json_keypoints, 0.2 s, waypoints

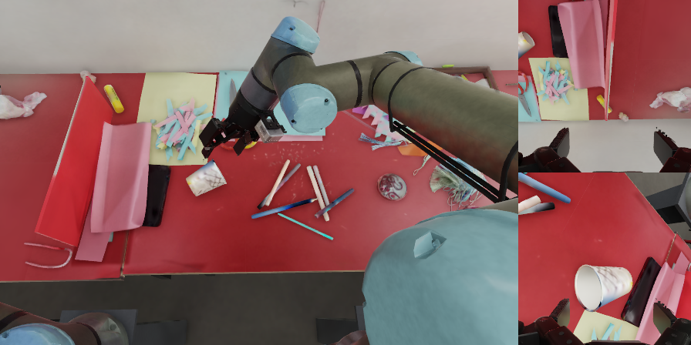R 402 56 116, -28 50 -82, -40 72 57, 88. L 372 380 406, 45 1 -89, 1 100 1, 87. Camera 70 -22 754, 41 -1 -91, -2 -100 1
{"right": {"points": [435.5, -4.3, 214.1, 423.7, 17.0, 84.9, 380.4, 94.0, 146.3]}, "left": {"points": [318.1, 378.7, 513.6, 372.7, 433.3, 407.1, 371.3, 325.9, 405.6]}}

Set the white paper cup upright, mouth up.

{"right": {"points": [433.8, 0.1, 210.7, 420.9, 21.2, 81.5, 377.6, 98.0, 143.3]}}
